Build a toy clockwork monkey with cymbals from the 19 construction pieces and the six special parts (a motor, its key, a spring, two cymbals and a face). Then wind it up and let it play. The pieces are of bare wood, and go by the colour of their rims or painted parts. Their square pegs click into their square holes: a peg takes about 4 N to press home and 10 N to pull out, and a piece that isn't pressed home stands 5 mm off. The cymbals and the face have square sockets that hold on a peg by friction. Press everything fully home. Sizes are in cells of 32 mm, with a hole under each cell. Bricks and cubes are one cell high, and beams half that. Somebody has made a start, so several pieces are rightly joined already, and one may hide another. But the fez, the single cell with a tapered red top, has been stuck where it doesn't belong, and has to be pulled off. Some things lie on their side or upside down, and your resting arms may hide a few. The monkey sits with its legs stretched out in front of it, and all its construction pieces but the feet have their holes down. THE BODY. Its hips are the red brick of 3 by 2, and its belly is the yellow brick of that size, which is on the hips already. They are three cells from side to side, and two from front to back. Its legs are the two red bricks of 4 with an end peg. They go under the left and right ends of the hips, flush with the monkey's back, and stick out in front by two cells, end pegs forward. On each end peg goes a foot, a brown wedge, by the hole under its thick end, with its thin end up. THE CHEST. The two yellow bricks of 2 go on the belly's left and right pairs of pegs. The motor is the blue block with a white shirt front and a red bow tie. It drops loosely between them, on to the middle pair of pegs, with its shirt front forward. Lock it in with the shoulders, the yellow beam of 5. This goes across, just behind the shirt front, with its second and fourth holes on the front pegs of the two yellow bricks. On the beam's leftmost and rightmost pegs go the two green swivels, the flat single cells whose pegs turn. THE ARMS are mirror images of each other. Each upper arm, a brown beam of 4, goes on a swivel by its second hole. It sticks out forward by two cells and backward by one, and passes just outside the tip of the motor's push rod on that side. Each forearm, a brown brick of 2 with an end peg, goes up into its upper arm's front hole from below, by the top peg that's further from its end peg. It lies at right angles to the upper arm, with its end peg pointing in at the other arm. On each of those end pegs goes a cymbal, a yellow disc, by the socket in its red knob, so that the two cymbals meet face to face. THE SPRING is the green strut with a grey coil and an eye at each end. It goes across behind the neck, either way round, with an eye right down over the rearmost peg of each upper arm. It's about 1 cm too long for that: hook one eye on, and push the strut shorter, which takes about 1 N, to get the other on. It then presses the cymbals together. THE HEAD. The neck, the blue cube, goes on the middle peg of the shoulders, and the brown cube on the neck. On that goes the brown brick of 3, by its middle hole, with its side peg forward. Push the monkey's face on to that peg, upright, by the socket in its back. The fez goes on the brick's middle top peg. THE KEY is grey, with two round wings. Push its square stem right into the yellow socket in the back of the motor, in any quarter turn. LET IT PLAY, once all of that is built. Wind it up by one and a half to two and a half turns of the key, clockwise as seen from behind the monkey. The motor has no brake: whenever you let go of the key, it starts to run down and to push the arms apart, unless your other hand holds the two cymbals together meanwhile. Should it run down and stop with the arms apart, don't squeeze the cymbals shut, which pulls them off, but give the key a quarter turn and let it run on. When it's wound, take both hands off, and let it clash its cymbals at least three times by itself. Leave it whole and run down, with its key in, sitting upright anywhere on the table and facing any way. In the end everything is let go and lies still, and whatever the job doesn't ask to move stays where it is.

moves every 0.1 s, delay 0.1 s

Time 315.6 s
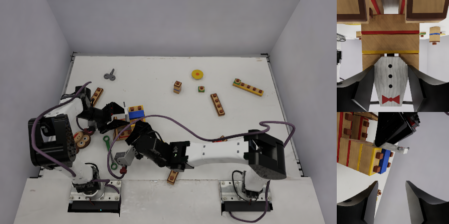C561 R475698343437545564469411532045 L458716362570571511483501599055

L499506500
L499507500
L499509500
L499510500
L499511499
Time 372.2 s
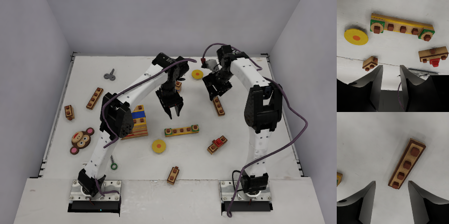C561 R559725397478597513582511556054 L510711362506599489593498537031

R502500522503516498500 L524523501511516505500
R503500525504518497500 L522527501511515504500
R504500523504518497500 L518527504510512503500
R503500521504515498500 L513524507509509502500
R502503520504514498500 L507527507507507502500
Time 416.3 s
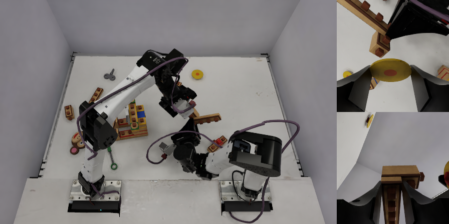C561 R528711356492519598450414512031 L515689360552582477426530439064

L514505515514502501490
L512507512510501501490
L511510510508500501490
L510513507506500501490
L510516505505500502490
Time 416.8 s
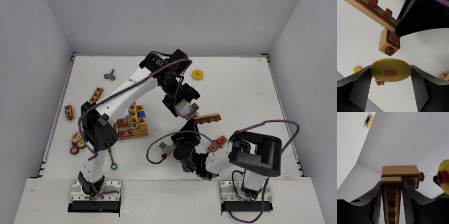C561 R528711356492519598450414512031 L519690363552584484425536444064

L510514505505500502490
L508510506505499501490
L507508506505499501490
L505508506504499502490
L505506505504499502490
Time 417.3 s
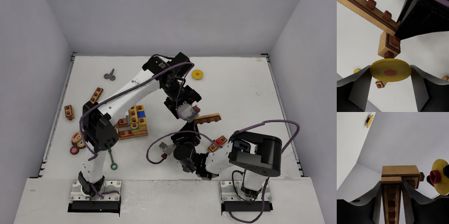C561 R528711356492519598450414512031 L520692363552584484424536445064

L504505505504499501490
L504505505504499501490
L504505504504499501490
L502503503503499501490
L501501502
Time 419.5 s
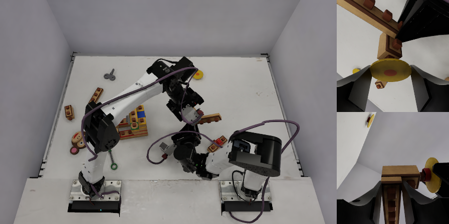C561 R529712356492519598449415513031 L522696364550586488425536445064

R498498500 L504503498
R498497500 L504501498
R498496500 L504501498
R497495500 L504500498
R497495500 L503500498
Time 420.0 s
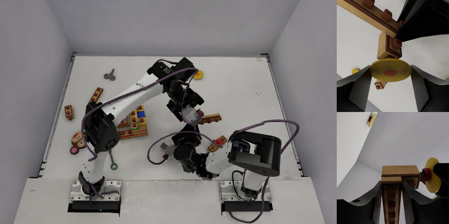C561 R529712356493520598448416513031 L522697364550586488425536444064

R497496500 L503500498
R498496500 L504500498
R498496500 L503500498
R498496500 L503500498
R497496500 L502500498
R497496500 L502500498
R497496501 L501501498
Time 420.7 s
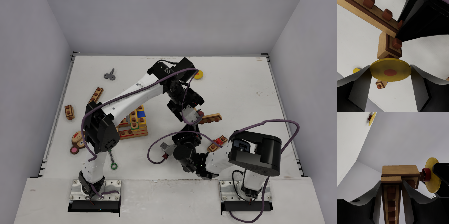C561 R530712356494519598448416513031 L523697364550586489425537445064

R497497501 L501501498
R497497501
R497497501 L501501498
R497497500 L501501498
R497498500 L501501498
R498498500 L500501498
R498498501 L501501498
R498498501 L501501498
R498498501 L500501499
R498498500
R498498500 L499499500
R498498500 L497498501
R498498501 L497496501
R498498501 L497495501
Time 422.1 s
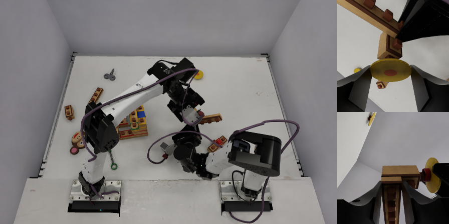C561 R530712356493519598449415513031 L523697364551586489425537445064

R498498500 L499496500
L500498499
L501501498
R500502500 L502503499
R500502500 L502505498
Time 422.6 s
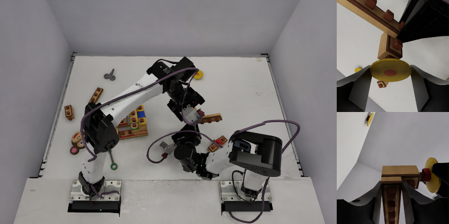C561 R529711356493518598451414512031 L523695364551585489425538445064

R500502500 L503506498
L504507498
L504508498
L504508498
R503504499 L503506500
R504505499499501497490 L502505500
R504505499499501497490 L501505500
R504505499499501497490 L501504500
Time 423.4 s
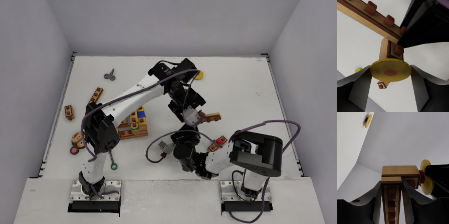C561 R528710356492518598451414512031 L524697363550586489425538446064

R504505499 L501503500
R503504499 L501502500
R503503499
R503503499
R503502499
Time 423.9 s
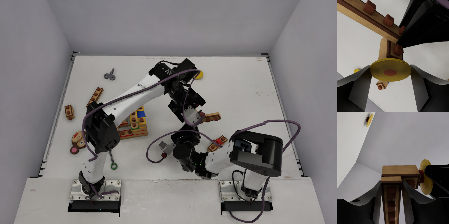C561 R528711356493519598450414513031 L524697363550586489425537446064

R502502500
R502502500
R502501500
R502501500
R502501500
R501501500
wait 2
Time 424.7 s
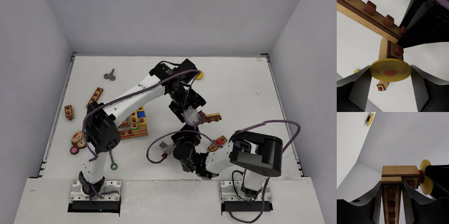C561 R529711356493519598450415513031 L524698363550586488425537446064

hold
R498498499500499501490 L500502499499501500490
R495496499501499502490 L501506497498501500490
R494493499501498503490 L502508496497502501490
R492491500502498504490 L502510494496502501490
R492491500502498504490 L502510494496502501490
R491491500502498504490 L501510495497502501490
R493492500501498504490 L500507497497501501490
R495494500501499503490 L499505498498501501490
R497496501500499502490 L498503500499500500490
R498498500500500501490 L498501501
R499500500 L498499502
L498499502
L498499502
L497499502
L497499502
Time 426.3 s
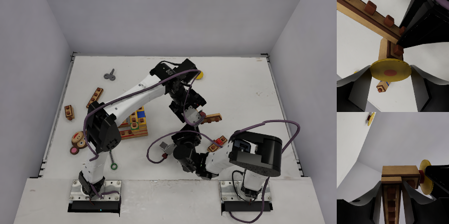C561 R529711356494519598449415513031 L525698363551585487425537445064

L497499502
L497499502
L497499502
L498499502
L498499502
L498499501
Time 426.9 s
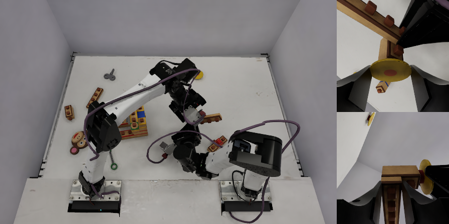C561 R529711356494519598449415513031 L524698363551585486425536445064

L498499501
L498499501
L498499501
L498500501
L498500501
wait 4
L499500501502500500514
L499500501502500500514
L499500501502499500514
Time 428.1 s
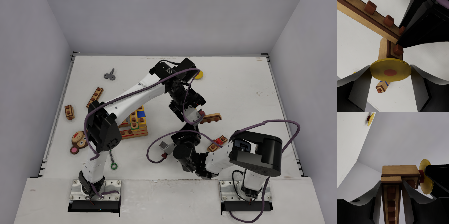C561 R529711356493518598451414513031 L524699363550585485424535445075

L500496502
R502502500 L501492503503499499500
R502502500499500497490 L501492504503499498500
R502502500499500497490 L501491503503499498500
R502501501499501501490 L496483504502499498500
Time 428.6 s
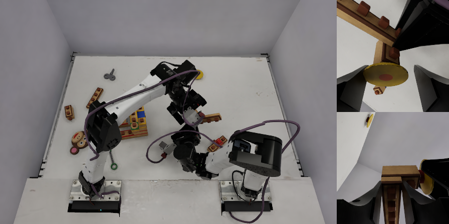C561 R529711356492518598451414512031 L524700363549586485424535445077

R502500502499502504490 L491475504
R503497505500504512490 L485468509501497499500
R503495507500505518490 L481463512502495499500
R504493508501506523490 L482473521502488499500
R507491510501507526490 L486488526502482499500
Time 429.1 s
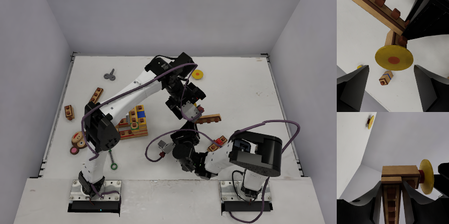C561 R528711357493518598461409514031 L521690367553584492428540444077

R508489511501508528490 L492496529502478497500
R508487511501508530490 L497498534503474495500
R507486512502507531490 L499498537503473492481
R508488511502507530490 L501495539503472490481
R510489511501507529490 L502493539503472488486
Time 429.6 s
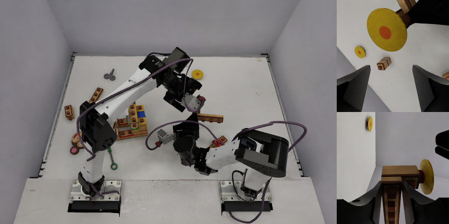C561 R530707360497515599493401515031 L519690376556583508445544429059

R509487511502506529490 L503490538504472487500
R509483512502506530490 L504488536503472485500
R509484512502506529490 L504486534503472484500
R509484512502506529490 L504484534503473482500
R509484511502505528490 L503483533503473481500
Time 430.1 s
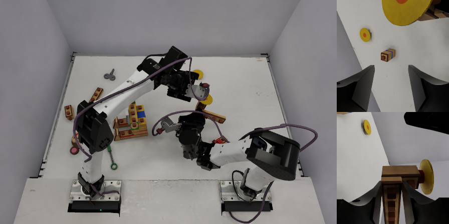C561 R533702363500512599524404511031 L519690385560576525471550418058

R510484511502505527490 L503481531503474480500
R510483512503504527490 L504479531503474479500
R510482512503504528490 L505477529503475478500
R510481513503504528490 L505477528502476477500
R510479513503504528490 L504476526502477476500
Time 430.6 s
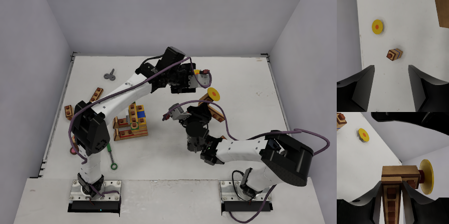C561 R537695368504508600558418504031 L520687392563563545507553415058

R510478513503503528490 L503475525502477475500
R511478512503503527490 L503473523502478474500
R511479512503503527490 L504472521502478473500
R511478513504503527490 L505470519502479472500
R510477513504502527490 L505469518502480472500
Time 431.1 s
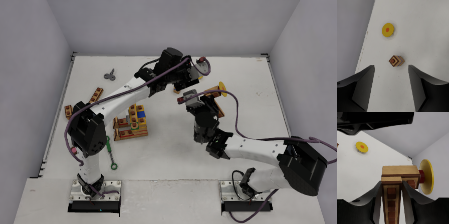C561 R542686372509505599581442495031 L521684397564549559538546420058

R511476513504502526490 L505468516502481471500
R510475513504501527490 L505468515502482471500
R510473513505501527490 L503467513502483470500
R510474513505501527490 L504466511502484469500
R510474513505501526490 L504465508502485469500
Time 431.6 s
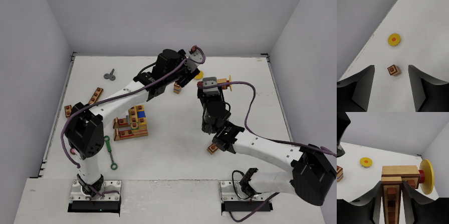C561 R547676377514501599595471487031 L521679400561534571564531430058

R510473513505500527490 L505464507502485468500
R510472513506500527490 L505463505502486468500
R510471513506500527490 L505463503502487467500
R508472513507500527490 L504464501502488467500
R508472513507499527490 L502464500502489467500
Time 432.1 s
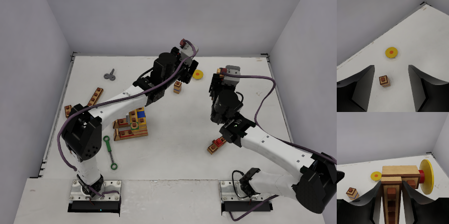C561 R552666381518499598598500482031 L522673401557519580579511440058

R508472513507499527490 L501463499502490467500
R508470512508499527490 L501462498502490466500
R507468512509499528490 L500462496502491466500
R506469512509499528490 L499462495502492466500
R506471512509499527490 L497463493502493466500
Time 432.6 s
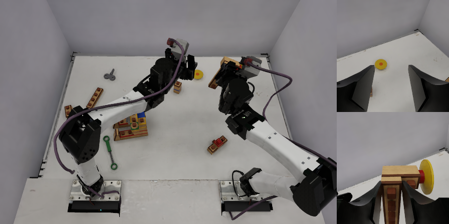C561 R556655387522495597591536481031 L523666400551502586585481451058

R506472512509499527490 L496463493502493466500
R504475513509498527490 L495464491502494466500
R502477514509498527490 L495464490502494466500
R500480515509498526490 L493466489502495466500
R499482516509498526490 L492466489503496465500
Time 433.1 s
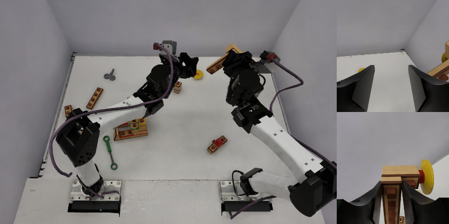C561 R560644390527491596575565485031 L522658397542487590578454457058

R498484515509498526490 L490467488503496465500
R498482515510499527490 L489467487503497466500
R496482514512498527490 L488467485503498466500
R496482513513499527490 L487468484503499466500
R495484512514499528490 L488469488503499469500
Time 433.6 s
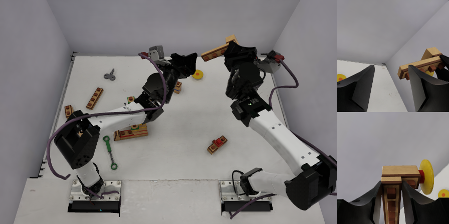C561 R558640395529490595553585493031 L520650392532474591559431459058

R495483512514500528490 L490473493503499473500
R493483511515500528490 L495476506502499481500
R491484510516500529490 L499480517502499487500
R489487509517500529490 L502485517501500492500
R486490507517500529490 L503491515501500495500
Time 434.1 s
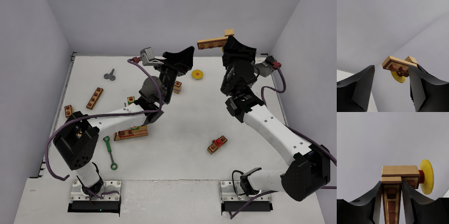C561 R557639399533488594528596502031 L518642392524465591544421458058

R484494506517499528490 L504503511
R483498506517500528490 L506507509
R482502505517499528490 L507507509
R481507504516499527490 L507508509
R481511503516499527490 L505507508
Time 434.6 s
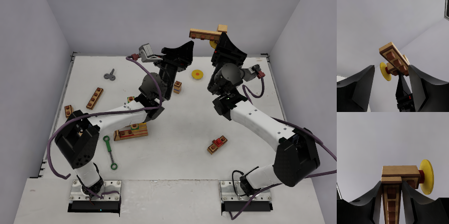C561 R548639402538483591495598521031 L518640394523464591542420458058

R482512502515499525490 L503504505
R487510500513500520490 L501498501
R490509499511500517490 L501495499
R493505498510500515490 L501496498
R492505498509499513490 L501499499
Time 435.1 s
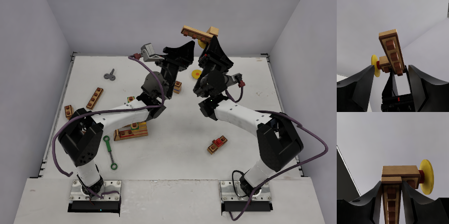C561 R543644403543480588475591532031 L518641395523465591542419458058

R491506499508498511490
R492505500507498508490
R492503500506498507490
R491503500506498507490
R490503501506498507490
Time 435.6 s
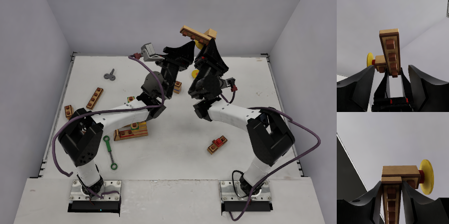C561 R541646403545479587465585539031 L519641395523465591542420458058

R490503501505498506490
R493501501504498504490
R495499500503498502490
R496498500502498501490
R495499501
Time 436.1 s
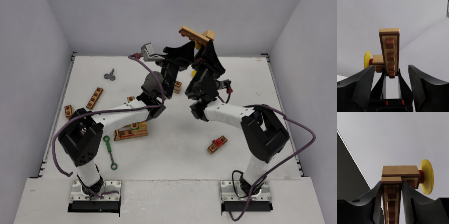C561 R539647403546478586461582542031 L519641395523465591542420458058

R495500502
R495500502
R495500502
R495501501
R496500501
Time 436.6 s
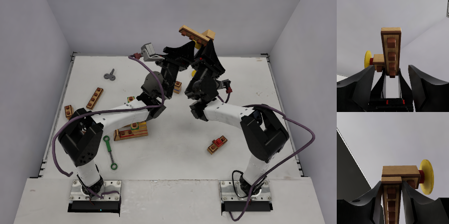C561 R539647403546478586460581542031 L519641395523465591542420458058

R497500501
R498499501
hold
hold
hold
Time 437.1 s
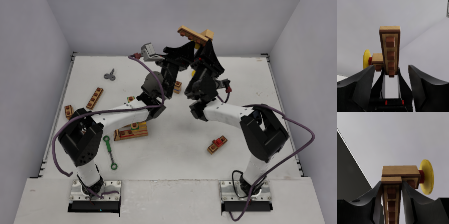C561 R538647403545477587460581542031 L519641395523465591542420458058

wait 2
L501501506498501502500
L503501512497503504500
L504497517497502503500
L504490519499501501500
L507492516
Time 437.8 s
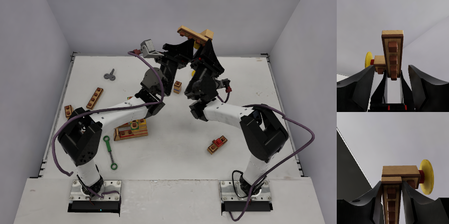C561 R538647403545477587460581542031 L518640398524466591543420458058

L508499514
L507502510
L505501510
L504498510
L504496510
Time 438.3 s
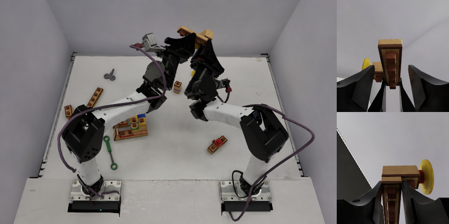C561 R538647403545478587460581542031 L520638402525466591543420459058

L504496510500500499500
L504497509
L503499507500500499484
L502499505500500499484
L501499503500500500489
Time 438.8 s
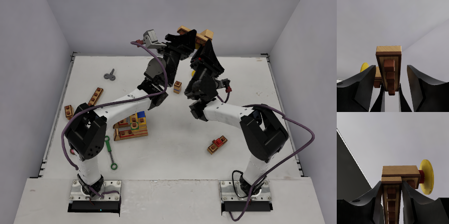C561 R538647403545478587460581542031 L520638405524466591543420458043

L501498503
L502499503
L502498503
L501499502
hold
L501501501499500500460
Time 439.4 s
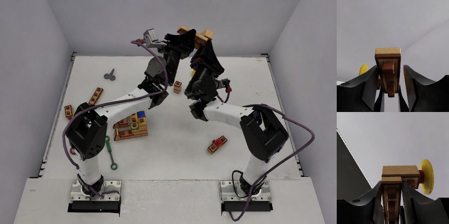C561 R538647403545478587460581542031 L520637405524465591543420458043

L501501501499500500460
L501501500499501500469
L500501500500500500470
L500502500500500500470
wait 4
R500501499500500500514
R500501499500500500505
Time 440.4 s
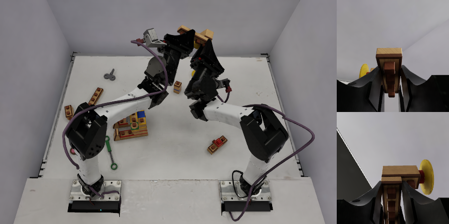C561 R538647403545477587460581542031 L520637405524466591542420458032

R500501499500500500505
hold
L499498499
L499498499
L499498499
R496503489 L499499499
R491506479
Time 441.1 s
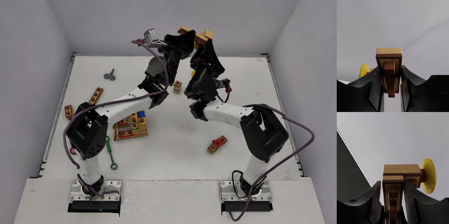C561 R538647403545477587460581542037 L521638406525466591542420458032

R484511467499500499500
R481515460498501498500
R487515467496503497500
R496512480496504497500 L496500500499499503490
R503510492496505497500 L494500501498499506490
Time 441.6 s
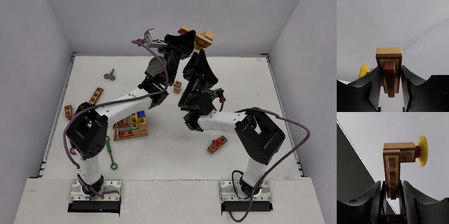C561 R530649391541477588457580541037 L521638406525466591543420458032

R508511498495505493540 L489501503496499513490
R509512501494505490540 L485499503495499518490
R508515505491504483538 L480495500494500522490
R507514508489504479511 L478487496495502523490
R504514515488503475507 L477482492496503523490
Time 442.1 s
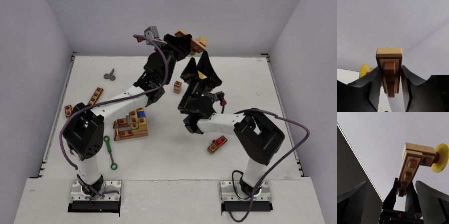C561 R531652391542478588465585539085 L516646409529482594561427468032

R499513520486501472500 L478481491496504523490
R493515524485500470500 L477483490496505524490
R490518527484499468500 L477486489495505524490
R488519530484498469500 L476489488495506525490
R488519532484498469500 L475491486495506524490
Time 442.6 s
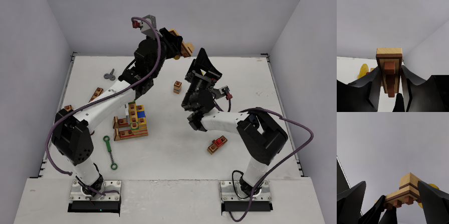C561 R531657399538479590491596526086 L508647409535501594579445471032

R487522534483498470500 L474492484495507524490
R486528535482498469500 L474492482495507524490
R487535536481497468500 L473492481495508524490
R488540536480497468500 L473492479496508524490
R491541535480497469500 L473494477495509523490
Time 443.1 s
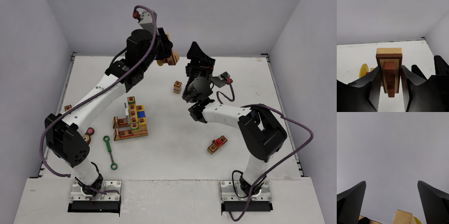C561 R528663410530484594519598511086 L499652406538522590590468470032

R492539534480497470500 L473495476495509523490
R494540533480497470500 L473496475495510523490
R496541532480497471500 L473497474495511523490
R499543531480496471500 L473500472495511522490
R501545530479496471500 L473500471494512522490
